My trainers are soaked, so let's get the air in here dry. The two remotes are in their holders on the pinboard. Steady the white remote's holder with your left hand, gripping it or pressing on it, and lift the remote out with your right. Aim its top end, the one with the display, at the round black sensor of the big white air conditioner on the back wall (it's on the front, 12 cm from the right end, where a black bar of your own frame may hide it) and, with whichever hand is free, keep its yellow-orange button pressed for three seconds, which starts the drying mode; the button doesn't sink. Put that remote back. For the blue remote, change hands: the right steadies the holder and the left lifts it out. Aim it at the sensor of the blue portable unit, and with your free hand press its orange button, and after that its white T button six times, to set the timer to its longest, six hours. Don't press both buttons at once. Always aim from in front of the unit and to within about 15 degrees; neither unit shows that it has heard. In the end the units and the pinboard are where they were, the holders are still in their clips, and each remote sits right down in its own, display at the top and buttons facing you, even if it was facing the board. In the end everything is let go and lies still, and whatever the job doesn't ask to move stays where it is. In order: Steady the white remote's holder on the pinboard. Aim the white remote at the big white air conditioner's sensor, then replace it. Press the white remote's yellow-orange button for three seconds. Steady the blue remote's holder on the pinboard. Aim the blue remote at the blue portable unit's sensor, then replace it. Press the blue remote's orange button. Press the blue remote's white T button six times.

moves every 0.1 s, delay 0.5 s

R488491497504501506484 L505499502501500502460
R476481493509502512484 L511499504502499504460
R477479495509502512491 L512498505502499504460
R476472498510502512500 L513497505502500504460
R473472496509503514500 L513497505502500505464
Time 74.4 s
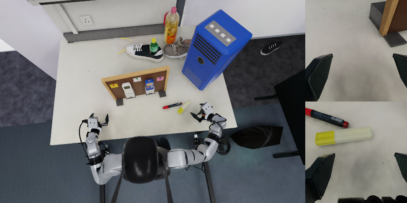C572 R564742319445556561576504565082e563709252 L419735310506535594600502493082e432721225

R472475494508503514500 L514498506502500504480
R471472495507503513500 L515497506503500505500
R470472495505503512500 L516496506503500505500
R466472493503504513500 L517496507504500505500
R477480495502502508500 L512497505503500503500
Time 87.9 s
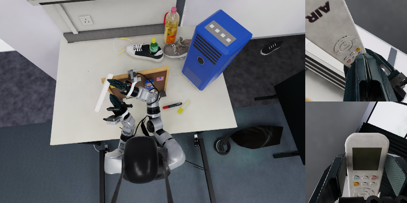C572 R449650325417447520458581541047e502700286 L454656311468417547588456482000e459727260

hold
hold
hold
L499495502
L498490505
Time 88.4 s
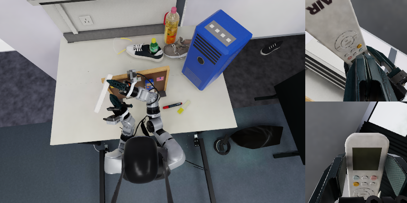C572 R449649324417447518457580542047e502700286 L454656311468418547588455482000e459726260

L496488506
L495490505
L495493503
L495494501
L495495499
L495495499
L497495499
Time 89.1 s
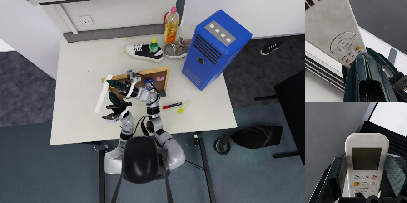C572 R449649323417447518457580542047e501700286 L453654313468418547588455482000e459725262

L498496498
L498497497
L498497497
L498497497
L498497497
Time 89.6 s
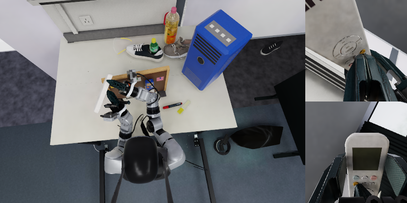C572 R449649324418446518457580542047e501700286 L452652314468418548588455482000e459725264

L498497497
L498498497
L498498498
L499498498
R501501502 L499499498
R501501502
R501502502
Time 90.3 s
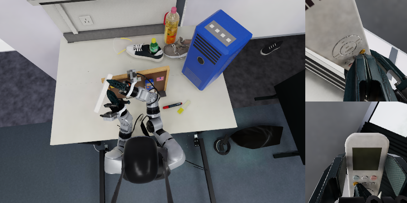C572 R449649324418446518457580542047e501700286 L452652314469418548588456482000e458725264

R501502503
R501502503
R501502503
R500502502
R500502502
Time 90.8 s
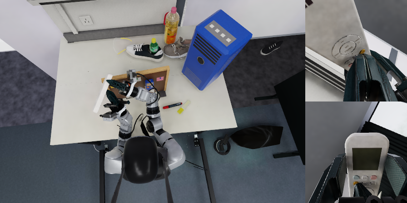C572 R449648323418446518456580542047e501700286 L451652314468418547588456481000e458725264

R500502502
R500502501
R500502501
hold
hold
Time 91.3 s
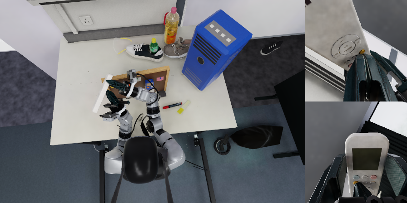C572 R449649323418446517456580542047e501700286 L451652314468418547588456481000e458725264

hold
hold
hold
hold
hold
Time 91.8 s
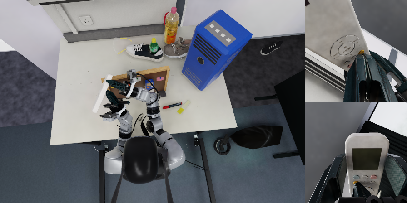C572 R449649323417446517457580542047e501700286 L451652314468418547588456481000e458725264

hold
hold
hold
hold
hold
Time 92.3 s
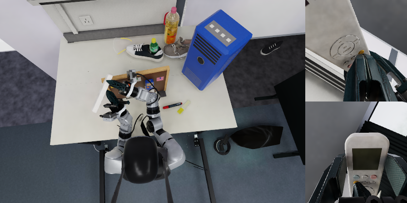C572 R449649323417446517457580542047e501700286 L451652314468418547588456481000e458725264

hold
hold
hold
hold
hold
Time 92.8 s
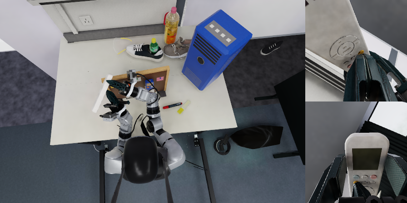C572 R449649323417446517457580542047e501700286 L451652314468418547588456481000e458725264

hold
hold
hold
hold
hold
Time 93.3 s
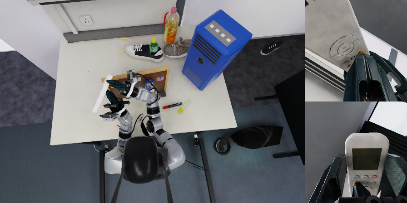C572 R449649323417446518457580542047e501700286 L451652314468418547588456481000e458725264

hold
hold
hold
hold
hold
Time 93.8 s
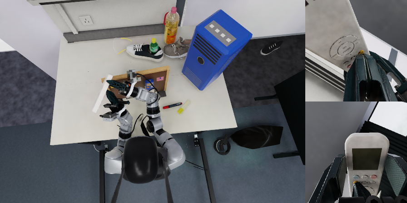C572 R449649323417446518457580542047e501700286 L451652314468418547588456481000e458725264

hold
R500501502501503498490 L504504499499500501500
R500503503502505495490 L508509498497500502500
R500505506505510490490 L506513496495501505500
R500504507507513487490 L503514497493501507500
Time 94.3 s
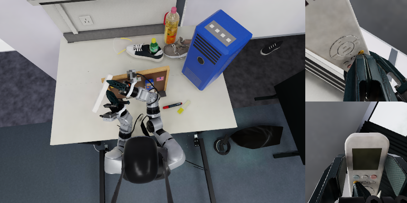C572 R449649323417446518457580542047e502700286 L451652314468418547588456481000e458725264

R500504506508515485490 L502514499492502508500
R500504507508515485490 L500515501491502507500
R501504506508515485490 L499516501490502507500
R501505507508515485490 L499516501490502507500
R501503505509515485490 L497516501490502507500
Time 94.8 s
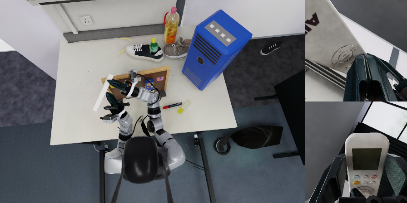C572 R449652326414456524471583548047e502701287 L451655312470418549589458484000e457726260

R501504505509515484490 L497516502489502506500
R502504504509515484490 L495517502489501506500
R502504503509514484490 L495518502488501506500
R503504502510514484490 L493519503488501506500
R503504502510514484490 L492519503488501506500
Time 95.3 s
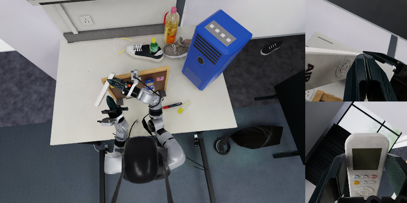C572 R450657330412475541505581558047e503700287 L450661310479422559593466487000e451729252

R505504501510514484490 L491519504487500506500
R505505501511514484490 L490520504487500506500
R506505500511514484490 L489521505486500506540
R507506501511514485490 L488522506485500506540e480492481
R508509501510514485490 L487522506485500506540e478490482
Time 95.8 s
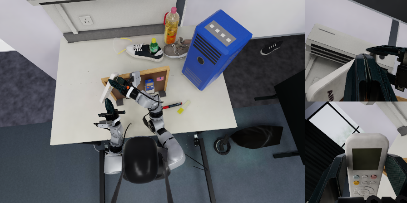C572 R452662332419493558539569561047e503700288 L446667310486429569596473491000e445729244

R508510501511515485490 L486523506485499505535
R509510501511516486490 L484524506484499505522
R508510500511516486490 L483524506483499506509
R509509499511516487490 L483524506483499506500
R509509499511516488490 L482524506483499505500
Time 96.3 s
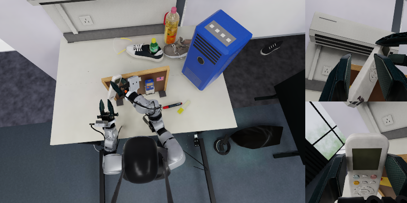C572 R455667333432504573566547559047e503700287 L442675312493441581598482495044e438726237

R510510499512517488490 L482525506483499505500
R510510499512518489490 L480527507481498506500
R510509499512518491490 L479527506481498506500e480480490
R509507499511517493490 L480525505482498505500e481480492
R507503499509513495490 L483519504487498503500
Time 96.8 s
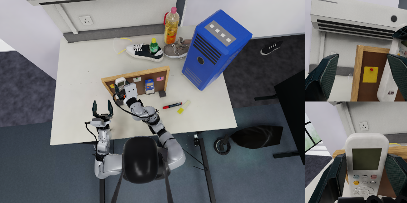C572 R459674333453507588587521545047e504704286 L436683314497458591599490499065e430721232

R504500505506508498490 L487513502492497501500
R501499509503504500490 L491509500495498501500
R499498511 L493507500496498501500
R499497510 L494507500496498501500
R499495509502501502490 L494507500496498501500
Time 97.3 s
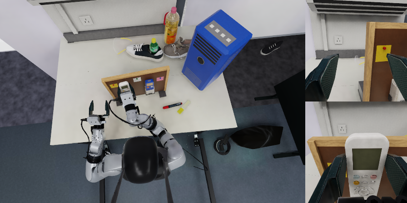C572 R463680332475500597597499525047e505708284 L430691316500479598600498500065e424715229

R499494509502501502490 L494506500497499501500
R498493509502501502490 L495505500
R499493507502501503490e496498499 L496503500e495493497
R500493504502501503490e496499498 Le495494498
R502492502502502503490
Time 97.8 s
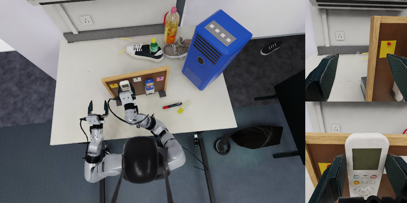C572 R463682336478499598597497522047e505708284 L429692317499481598600499501065e423714229

R503493502501502502490
R502494502
R502494501
R501494501
R500495500
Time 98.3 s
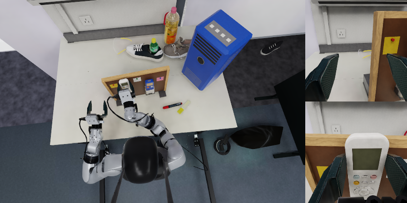C572 R462682338478498598597497522047e505708284 L428693317498483599600500502065e421713228

R500496500
hold
hold
hold
hold
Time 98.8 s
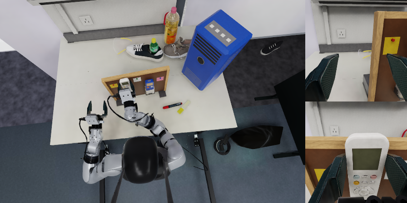C572 R462681338479497598598498521047e505707284 L428693317498483599600500502065e422713228

R500504500498500500490
R500507500496500500490
R500508500496501500490
R500510501496501499490
R500511503
R501510503
R500510502
R500510501
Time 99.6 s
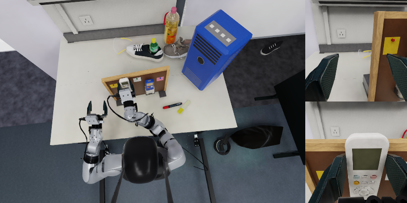C572 R462681338479499598598499521047e504707284 L428693317498483599600500502065e421713228

R500511501
R501511501
R500510500
R500511500499500499490
R500511501
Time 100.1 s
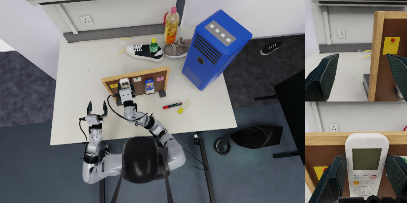C572 R462685339480501598598500520047e504708283 L428693317498483599600500502065e421713228

R501508501
R501508501
R500509500499500500490
R500511501
R500511501498500499490
